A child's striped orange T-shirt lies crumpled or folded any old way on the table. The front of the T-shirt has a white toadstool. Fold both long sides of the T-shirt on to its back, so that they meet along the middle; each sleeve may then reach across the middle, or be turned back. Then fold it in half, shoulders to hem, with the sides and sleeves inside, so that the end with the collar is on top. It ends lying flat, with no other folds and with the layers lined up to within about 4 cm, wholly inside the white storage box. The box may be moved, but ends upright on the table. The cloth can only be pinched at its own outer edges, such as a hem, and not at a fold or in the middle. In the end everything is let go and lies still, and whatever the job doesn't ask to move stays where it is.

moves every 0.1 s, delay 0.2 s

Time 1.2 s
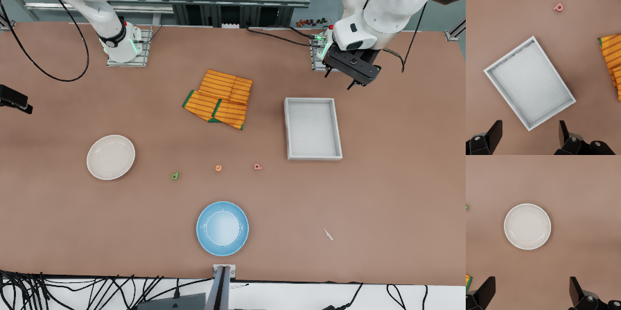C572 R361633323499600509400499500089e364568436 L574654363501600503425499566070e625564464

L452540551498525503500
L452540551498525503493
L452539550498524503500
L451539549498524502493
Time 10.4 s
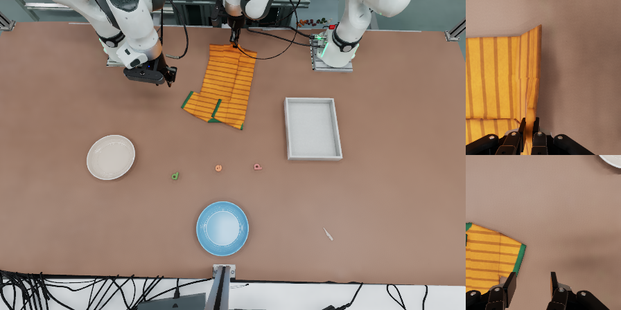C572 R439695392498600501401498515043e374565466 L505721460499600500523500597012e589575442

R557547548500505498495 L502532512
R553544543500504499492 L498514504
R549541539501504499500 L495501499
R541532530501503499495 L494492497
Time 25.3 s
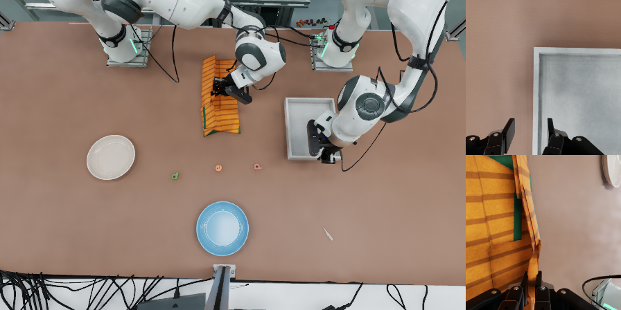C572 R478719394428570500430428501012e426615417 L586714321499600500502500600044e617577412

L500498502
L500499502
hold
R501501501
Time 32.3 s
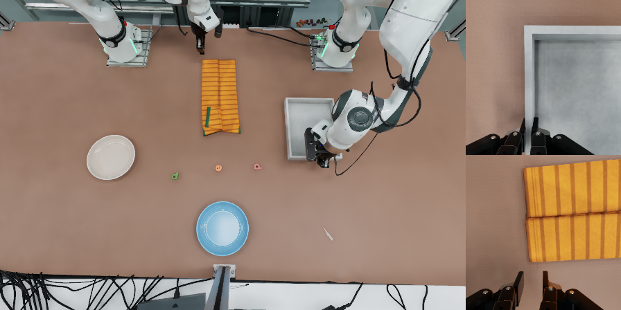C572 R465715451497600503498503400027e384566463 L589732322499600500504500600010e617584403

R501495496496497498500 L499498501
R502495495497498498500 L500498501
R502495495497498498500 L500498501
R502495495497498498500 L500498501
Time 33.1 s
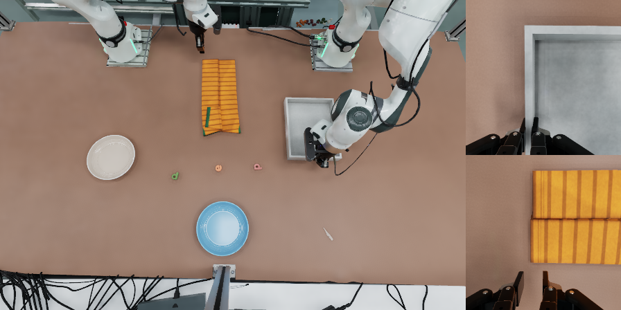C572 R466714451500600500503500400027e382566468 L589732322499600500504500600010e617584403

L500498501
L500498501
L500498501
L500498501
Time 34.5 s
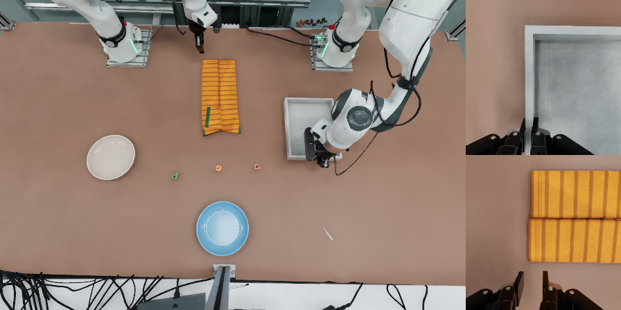C572 R465714451500600499503499400027e382566470 L589730322499600500503500600010e617583404

R500501502 L462480507500499501491
R500501502 L444490510501498500491
R500501502 L431497512501497500491
L424502510
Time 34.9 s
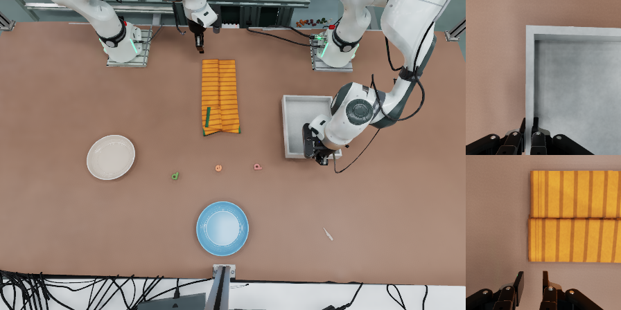C572 R465714451500600499503499400027e382566469 L578722324499600499502501600010e614581408

L423504506501497500491
L425506502
L435510498
L444513495501498500491
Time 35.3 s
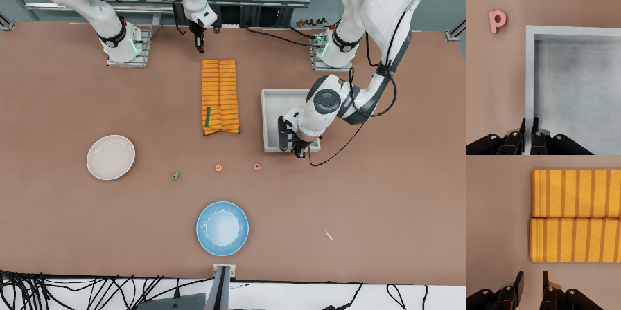C572 R465714451500600500503500400027e382566469 L555720330499600500499500600010e607582409

L464521493
L480529491
L492530490
L497529490
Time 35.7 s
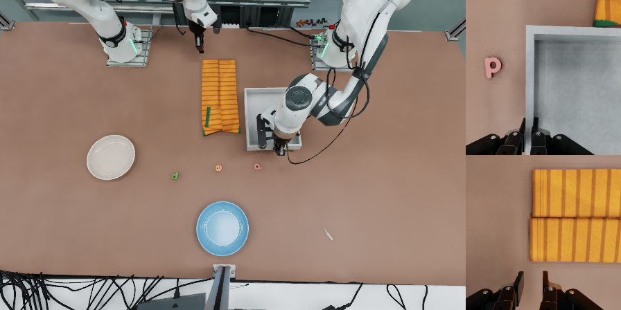C572 R465714451500600500503500400027e382566469 L543724331500600500498500600010e602586406

L497521489
L496514488
L496509489
L497507489
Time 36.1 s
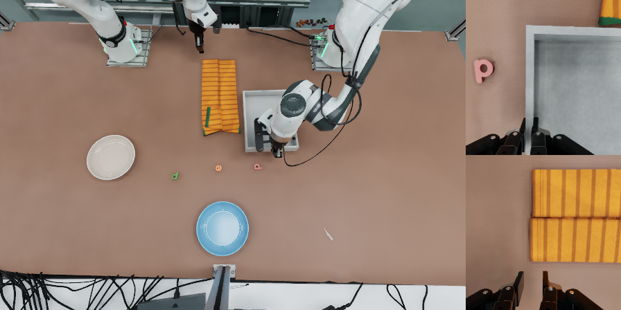C572 R465714451500600500503500400027e382566469 L543728331500600502498498600010e601588404

L497507490
L497507490
L497507492
L498507494
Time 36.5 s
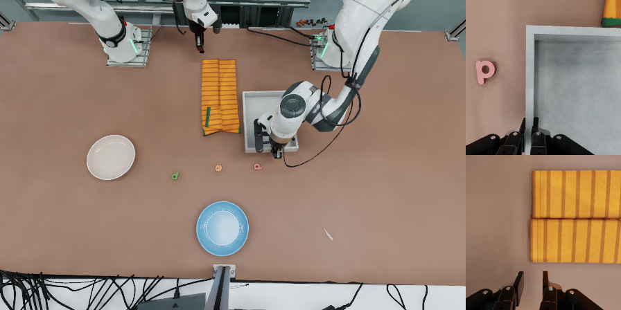C572 R465714451500600500503500400027e382566469 L543728330500600501498499600010e600589404

L498505497
L499502498
hold
hold
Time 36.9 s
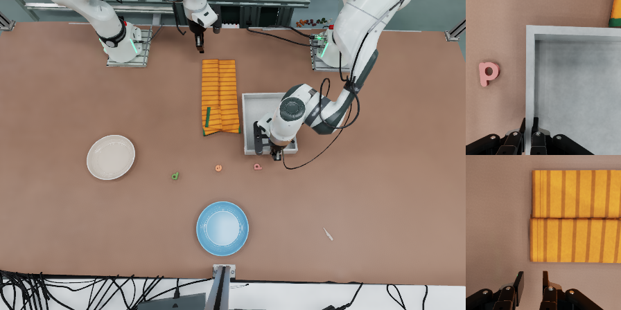C572 R465714451500600500503500400027e382566469 L543730329499600501497499600010e600590402

hold
L500500499500501500523
L500500499500501500523
L500500500500501500523
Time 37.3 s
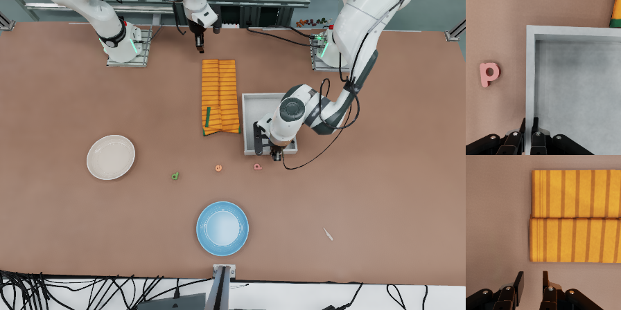C572 R465714451500600500503500400027e382566469 L542730328499600501497499600015e600590402

L501502501500501500512
L503504504
L503504504
L503504504
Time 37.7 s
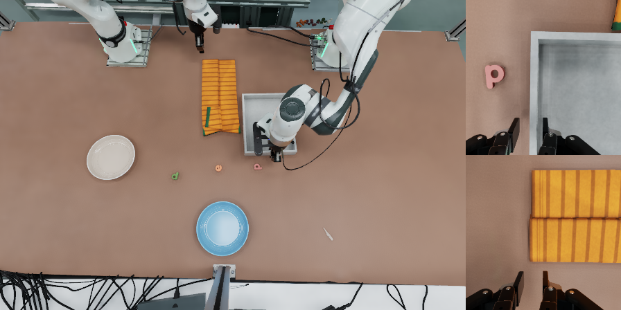C572 R465714451500600500503500400027e382566469 L542729328499600500498500600032e600591402

L502503504
L502502503
L501500502
hold
L500490500
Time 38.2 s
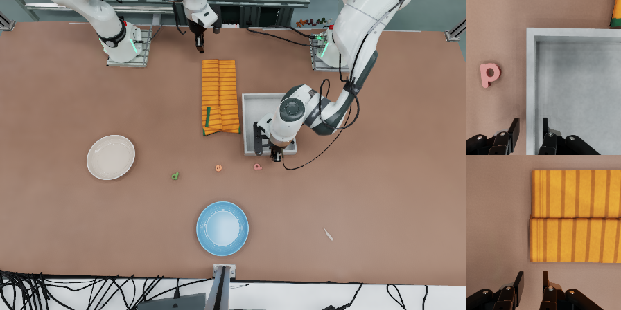C572 R465714451500600500503500400027e382566469 L543730328499600501498499600032e600591402

L500480500
L495465504
L490453508500501500500
L474454522501504499500
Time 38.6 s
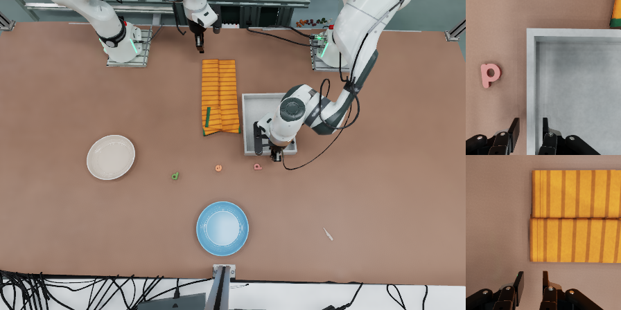C572 R465714451500600500503500400027e382566469 L542727327499600499499501600032e600589404

L458460535502507499500
L442473546502509500500
L434484551502510500500
L437491548502509499495
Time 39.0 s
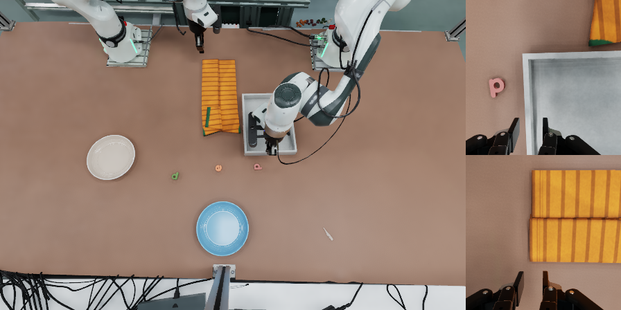C572 R465714451500600500503500400027e382566469 L532717334499600498506502600032e599586408

L443493541502507498495
L457494528501505498495
L467496517501502499500
L481498506
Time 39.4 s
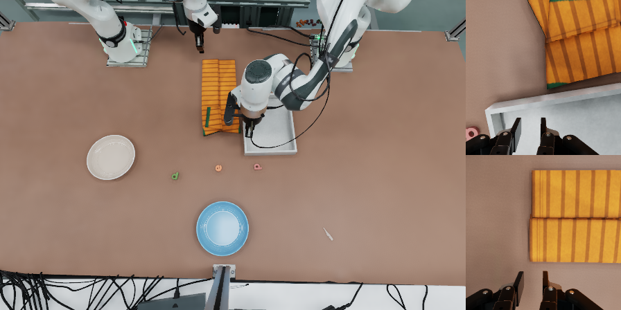C572 R465714451500600500503500400027e382566469 L512714349498600499519501598027e594585413

L491500500
L496500498502497499500
L497499498502497498500
L497499498502497498500
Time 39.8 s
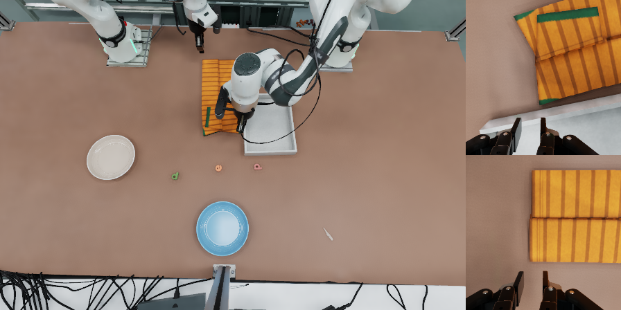C572 R465714451500600500503500400027e382566469 L510714351498600499521501598027e592586413

L497498498501497499500
L496499499
L497500500
hold
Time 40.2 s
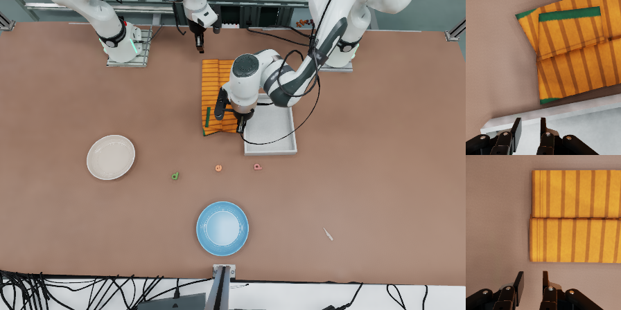C572 R465714451500600500503500400027e382566469 L509714350499600500519501598027e592586412

hold
hold
hold
hold
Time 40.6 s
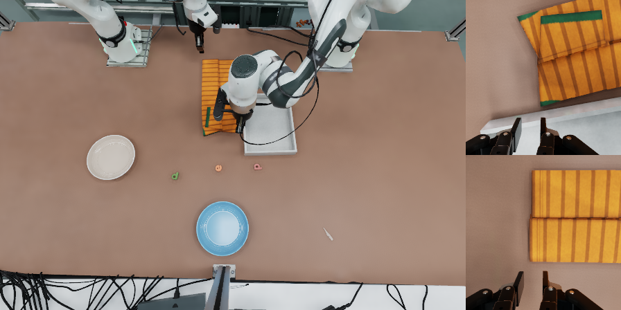C572 R465714451500600500503500400027e382566469 L509714350499600500518500598027e592587412

hold
R501505501 L499504502
R502510502 L498509503
R504514504 L497514504
R506517507503501499500 L496517504
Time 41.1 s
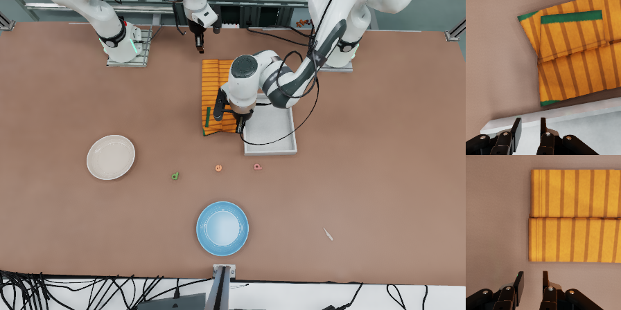C572 R464715450498600496503496400027e383566466 L509715350499600500518500598027e592588411

R509520511505502497500 L494519504
R511522515507502497500 L493520504
R511526519509502497500 L491523504
R510529520509502498500 L490525505
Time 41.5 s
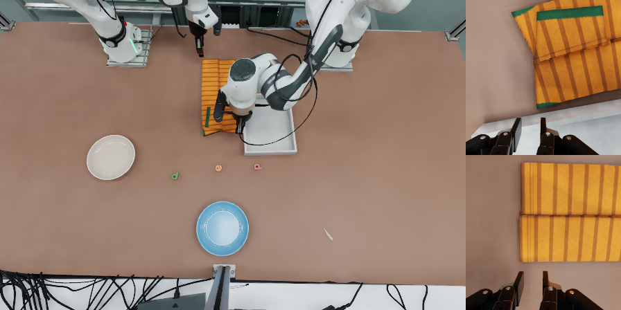C572 R465718448498600492503492400027e386567456 L509719352500600501518499598027e590589410

R509531521508501499500 L491526504
R507530521507501499500 L491526503
R506526519505500499500 L493522500
R505521516504500499500 L494518498
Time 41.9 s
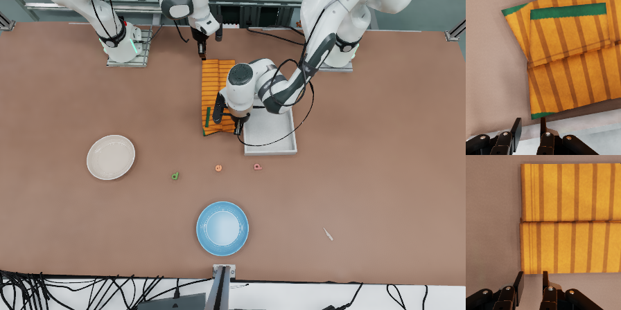C572 R467727450499600496501496400027e392572440 L507727354500600502518498598027e588593408

R504518513503500499500 L496515496
R503516512503500499500 L497513495
R502513511503499499500 L497509495
R501510511503499499500 L497506495
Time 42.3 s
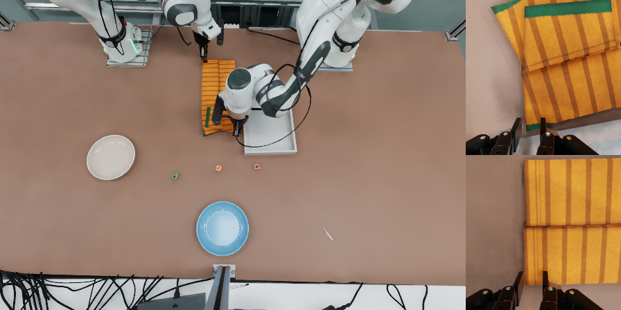C572 R468730451499600497500497400027e396575435 L506732355499600502518498598027e587595406

R501507511503499499500 L497503495
R501506511503500499500 L498502495
R500506511503500499500 L498501495
R500506511503499499500 L499501497
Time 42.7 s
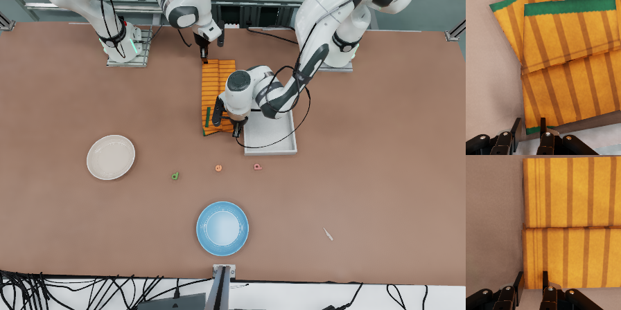C572 R468732451499600497500497400027e398576434 L506733354499600502518499598027e586596406

R499505510503499499474 L499501499499501500473
R498504507502500499474 L500500500500500500473
R497503504501500500474 L501500500500500500475
R496503501501500501484 L502501500501500500489
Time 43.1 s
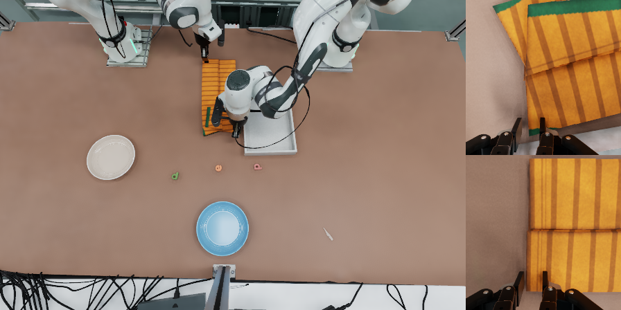C572 R469732454501600499501499400014e398576434 L505733354499600500518500598012e585596407

R496503501501500501488 L502501501501500500489
R496503501501500501488 L501501502501500500489
R496503501501500501488
R496503501
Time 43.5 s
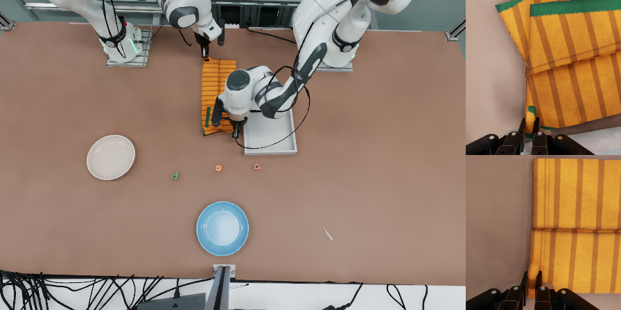C572 R469732454501600499500499400012e398576434 L506733353499600500518500598012e585596407

R496503501
R496503501
R496502501
R496502501
R496502501
R496502501
R496502501
R496502501
R496502501
R496502501
R496502501
R496502501
R496502501
R496502501
R496502501
R496502501
R496493497501499501490 L500491503500500498490
R496485494501498501490 L499482506500498495490
R495473489501497501490 L499470509499497493490
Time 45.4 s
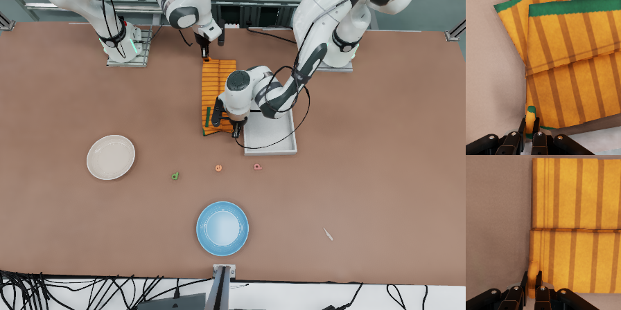C572 R469732454500600500500500400012e397576434 L506733354500600501518499598012e585596407

R495463483499496500490 L496460509498495491490
R493459477496496500490 L494455508497494492490
R489460473493496501490 L493456506496494492490
R486466474491496502490 L494461504496495494490
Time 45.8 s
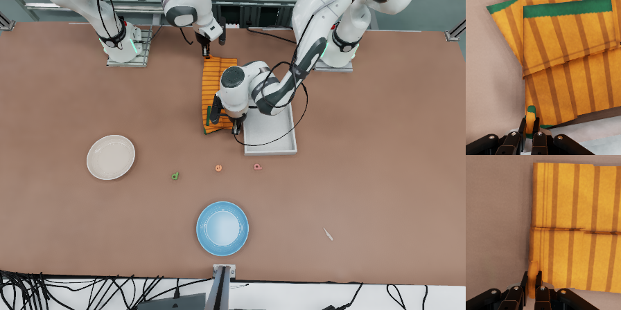C572 R471724453502600507502507400012e392573437 L506725358508600503517496598012e585594410

R485471475491496503490 L495467502496495495490
R485473474491496503490 L496467501496495496490
R485472472490496503490 L496466501496494496490
R487463466489497503490 L496455503496494496490
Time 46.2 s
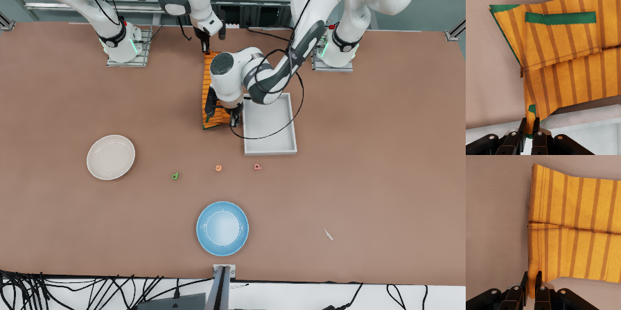C572 R471716450503600509504509401012e386568452 L506718361514599502515495599012e585591413

R491452464489497503490 L495446505496493496490
R496438462491498502490 L494434507496493497490
R500427461494498501490 L494426509496493497490
R502422462496498500490 L495422510496493498490
